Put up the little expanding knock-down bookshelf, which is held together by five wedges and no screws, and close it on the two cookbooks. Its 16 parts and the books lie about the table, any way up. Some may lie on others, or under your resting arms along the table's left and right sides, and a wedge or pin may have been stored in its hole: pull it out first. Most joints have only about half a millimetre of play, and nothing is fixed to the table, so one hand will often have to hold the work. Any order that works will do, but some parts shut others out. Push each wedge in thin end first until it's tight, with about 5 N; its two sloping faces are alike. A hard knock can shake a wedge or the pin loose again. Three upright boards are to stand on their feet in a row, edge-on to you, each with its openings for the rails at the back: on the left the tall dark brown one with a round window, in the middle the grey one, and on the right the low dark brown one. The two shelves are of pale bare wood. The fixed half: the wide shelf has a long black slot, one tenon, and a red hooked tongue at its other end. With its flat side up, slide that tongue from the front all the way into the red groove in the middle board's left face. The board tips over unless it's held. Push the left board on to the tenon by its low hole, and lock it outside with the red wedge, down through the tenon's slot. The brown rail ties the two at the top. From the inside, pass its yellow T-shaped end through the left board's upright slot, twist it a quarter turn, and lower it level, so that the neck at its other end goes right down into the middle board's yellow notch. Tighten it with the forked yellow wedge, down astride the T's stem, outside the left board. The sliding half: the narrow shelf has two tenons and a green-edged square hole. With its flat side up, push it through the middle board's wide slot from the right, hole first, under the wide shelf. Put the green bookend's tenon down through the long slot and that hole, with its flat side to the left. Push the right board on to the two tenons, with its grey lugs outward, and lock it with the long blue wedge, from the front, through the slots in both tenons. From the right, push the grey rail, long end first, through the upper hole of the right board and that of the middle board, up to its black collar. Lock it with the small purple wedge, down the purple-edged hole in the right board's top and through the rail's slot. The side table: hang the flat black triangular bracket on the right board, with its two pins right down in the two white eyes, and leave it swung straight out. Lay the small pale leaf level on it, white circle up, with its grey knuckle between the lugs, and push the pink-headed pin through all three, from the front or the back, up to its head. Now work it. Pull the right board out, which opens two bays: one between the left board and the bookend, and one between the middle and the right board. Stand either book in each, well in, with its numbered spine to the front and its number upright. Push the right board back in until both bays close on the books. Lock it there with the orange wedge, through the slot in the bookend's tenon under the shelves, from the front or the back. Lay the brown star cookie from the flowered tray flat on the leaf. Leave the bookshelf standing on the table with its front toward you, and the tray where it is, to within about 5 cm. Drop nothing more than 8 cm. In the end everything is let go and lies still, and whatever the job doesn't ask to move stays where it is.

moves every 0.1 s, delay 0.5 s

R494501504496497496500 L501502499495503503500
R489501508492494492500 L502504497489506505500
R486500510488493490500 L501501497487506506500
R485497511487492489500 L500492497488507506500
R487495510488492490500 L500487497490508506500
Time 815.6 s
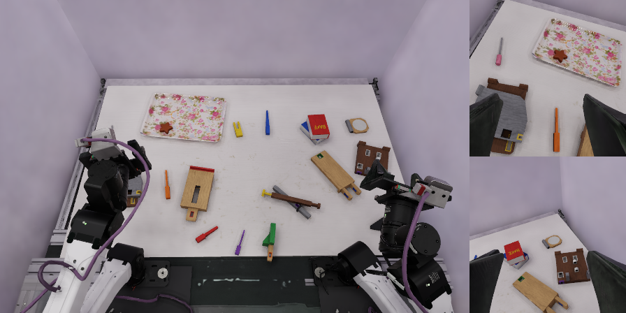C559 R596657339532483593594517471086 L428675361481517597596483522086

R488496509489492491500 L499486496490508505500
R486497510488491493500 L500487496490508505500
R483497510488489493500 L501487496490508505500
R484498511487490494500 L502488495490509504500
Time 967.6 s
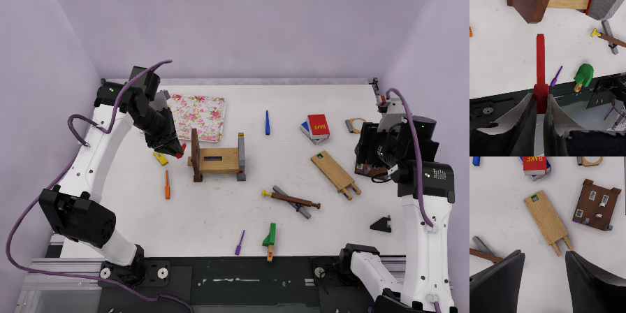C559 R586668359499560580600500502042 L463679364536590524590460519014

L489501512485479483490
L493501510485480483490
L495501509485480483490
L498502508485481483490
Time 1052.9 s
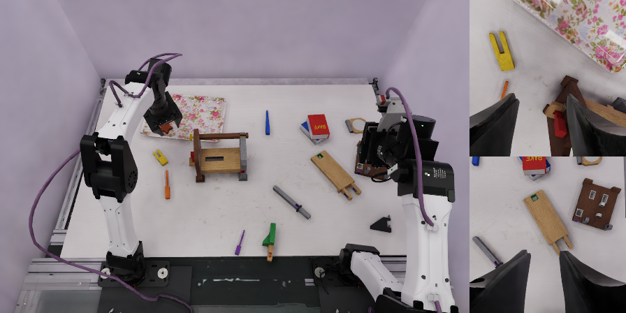C559 R586668359499561580600500501030 L445709401491595529583491554052

L492510480497497500500
L492510481496497500500
L492509482496497500500
L492508484496497500500
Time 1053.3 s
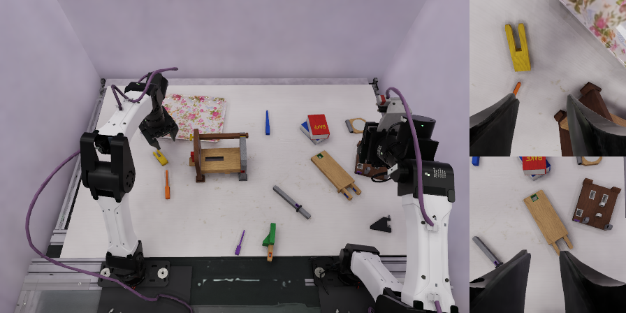C559 R586668359499561580600500501030 L442718396490597521580496559052

L491508483496498501500
L491507482496498501500
L492507482496498501500
L492504483496498501500
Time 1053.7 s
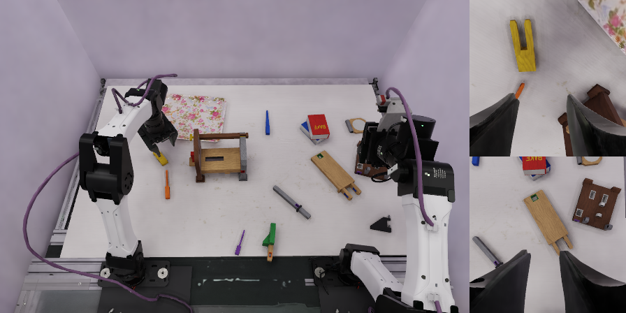C559 R586668359499561580600500501030 L442721393489597520579496561052

L492501486497498501500
L492500487497498501500
L492499486497498501500
L492500486497498501500
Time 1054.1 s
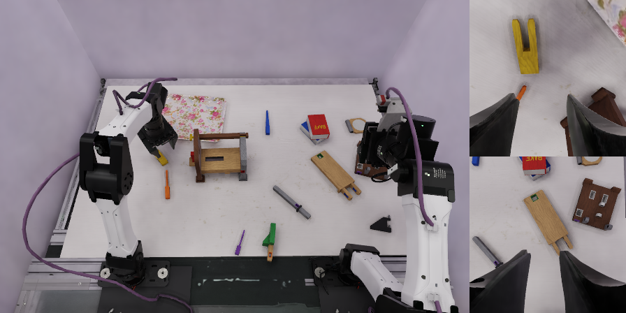C559 R586668359499561580600500501030 L441724391489598518579497561052

L492500486497498501500
L493499488497498501500
L495499492
L497501493
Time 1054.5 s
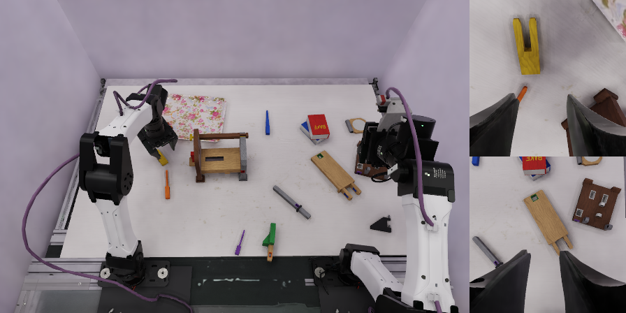C559 R586668359499561580600500501030 L441725391489598518579497561052

L499502494
L499502496
hold
hold
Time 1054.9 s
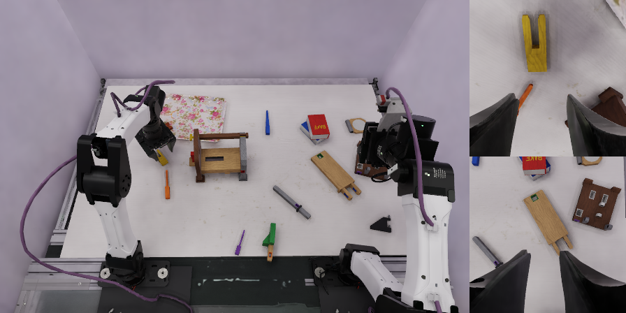C559 R586668359499561580600500501030 L440724389489598518578498563052

hold
hold
hold
L500509506502500500488
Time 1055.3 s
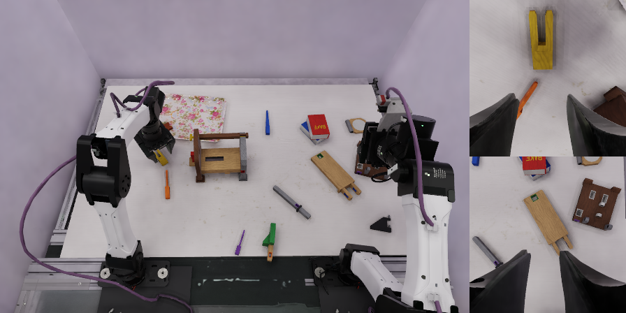C559 R586668359499561580600500501030 L439725387488598515578500563052

L499516510503500500488
L499521512504500500491
L498524510
L498524508501500500500
L498524505
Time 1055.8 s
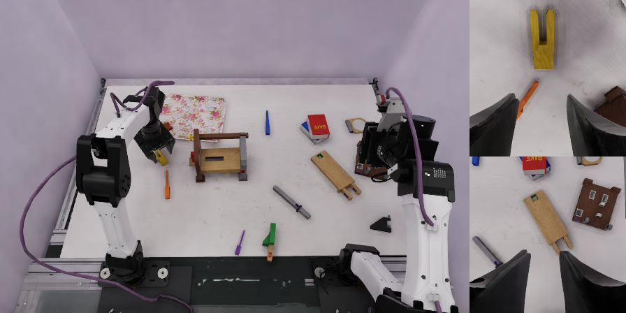C559 R586668359499561580600500501030 L439725387488598515578500563051

L499523504
L499524502498501500500
L499523502
L499523502
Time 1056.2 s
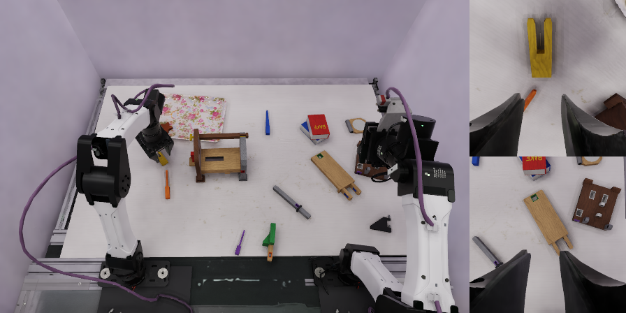C559 R586668359499561580600500501030 L439728389488598518577498563041

L499522501497501500500
L500519501
L500516502
L500513502
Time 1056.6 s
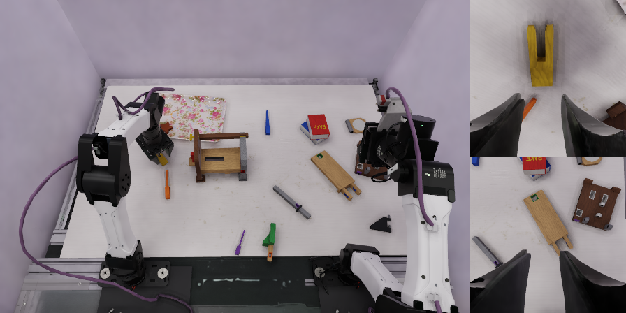C559 R586668359499561580600500501030 L438731389488598518577498564041

L500512502
L500510502
L501507501
L501502501
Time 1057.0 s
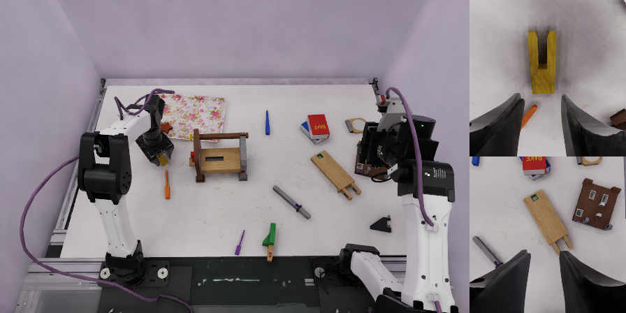C559 R586668359499561580600500501030 L438734389488598517577499564041

hold
hold
hold
L501499499500500500460
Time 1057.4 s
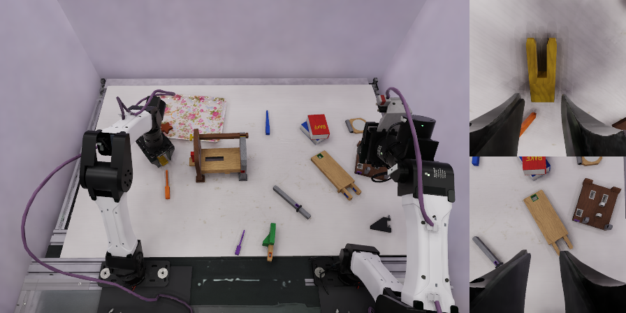C559 R586668359499561580600500501030 L438737389488598516577499564041

L501499499500500500460
L501499500500500500474
L501499499500500500478
L501499500500500500478
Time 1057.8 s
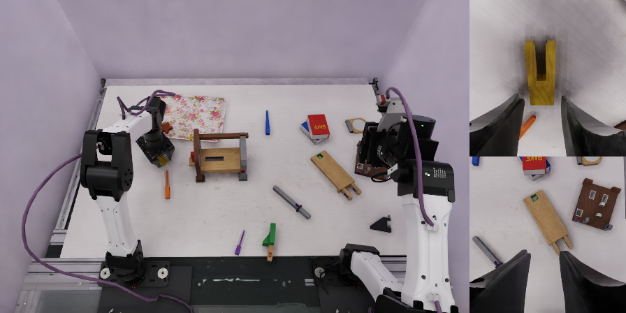C559 R586668359499561580600500501030 L438737389488598516577500564041

L501500499500500500478
L501499500
hold
hold
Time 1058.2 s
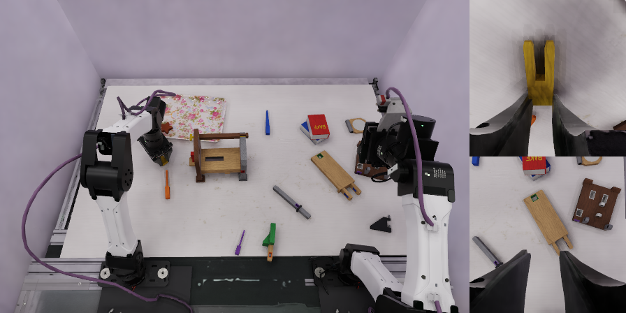C559 R586668359499561580600500501030 L438737389488598516577500564023

hold
R493491503502496501506 L501495497499499499490
R487481505505491501506 L501490494497499498490
R480472508507488501500 L502486491496498496490
R476464508509485502500 L502481491495498495490
R469467516508480501500 L505474497497494491490
R466471522507477501500 L506468503498490487490
R468477522506479501500 L506470504499489487490
R467482526506478501500 L509464508499487485490
R466483528507477501500 L513458511500486483490
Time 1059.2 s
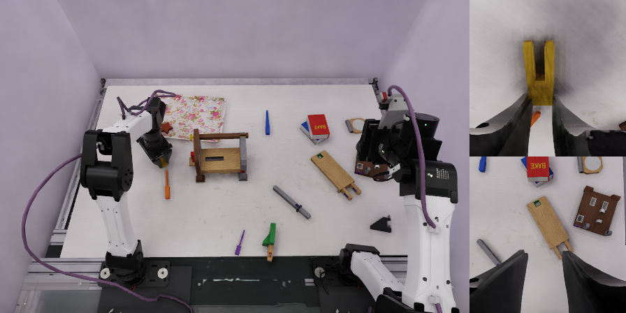C559 R584663360496557582600500505035 L438737387488599512577502563023

R468483527508478501500 L514457513500487483490
R467484528508478501500 L515456514501487483490
R467486527509479501500 L516457512500487482490
R465487528509478501500 L518457512500487482490
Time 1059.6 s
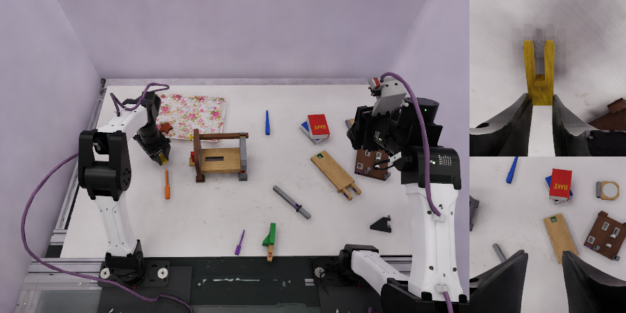C559 R576657366481553582598501522035 L439731387496600509574497568023

R463492528508478501500 L519455513500488481490
R463493528508478502500 L520456513500489480490
R462494527508477502500 L521456512499490479490
R462495526508477503500 L523456511499490478490
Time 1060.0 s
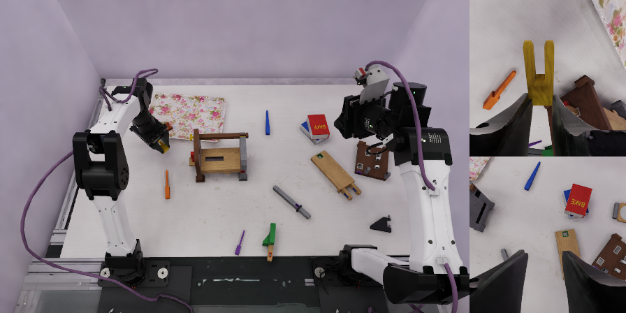C559 R569656374467552578593502538035 L442719392509599512565485574023

R461496524509477503500 L524455510499491478490
R460497522509477503500 L524455509499492478490
R458499521509476503500 L525455509498493477490
R455501521509475504500 L527456508498494475490
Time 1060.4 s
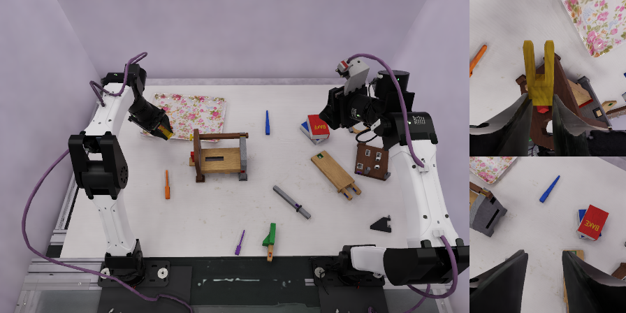C559 R560658382453551572585502553035 L447706397522596518555473579023

R460501518509478504500 L524462506497495477490
R458503514509477505500 L523466504496496478490
R457503512510476505500 L522468504496497478490
R460502510509478505500 L519472503497497480490
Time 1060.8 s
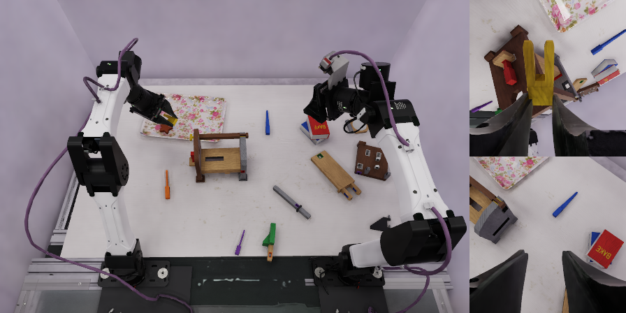C559 R550662390440548564574503568035 L452693401536591522545462581023

R457506509508477506500 L519475502496498481490
R456507507508477507500 L518475502496498481490
R459503505509478507500 L516477502496499483490
R457505502509477507500 L517479501495499482490
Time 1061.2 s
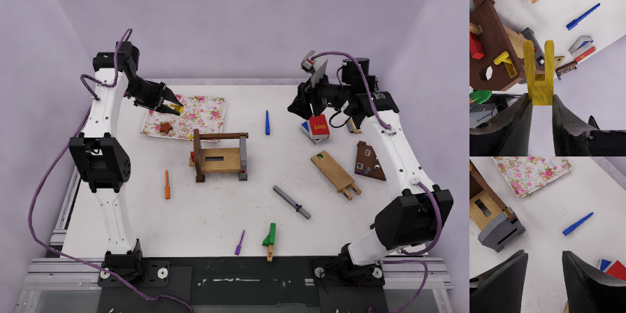C559 R538667396427544552559502581035 L459683404552582524534455582023

R457507500509477507500 L517481500494500482490
R460505499508478507500 L516482499494500483490
R458508497507478508500 L515483499494500483490
R457509495507478509500 L515483498494500483490
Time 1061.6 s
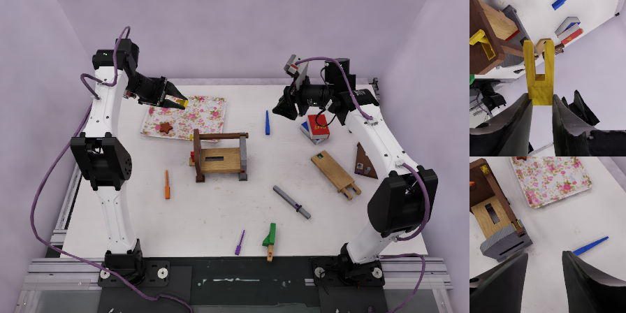C559 R527674399417540539543502590035 L463678405562575523527453584023

R459508493507479509500 L514483497494500483490
R459512490505480508500 L513486497493501483490
R460515488504481507500 L512489496492501484490
R460518487502482507500 L512491496491501484490
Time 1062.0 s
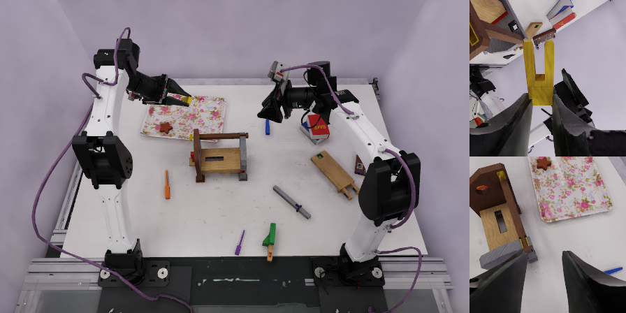C559 R518679400411536527529500596035 L466676405568570520522454586023

R470512489502486506500 L510494497492500486490
R470513488501487505500 L509496495490500485490
R469514486500488504500 L508495495490500484490
R471514486499489504500 L507490495492500485490
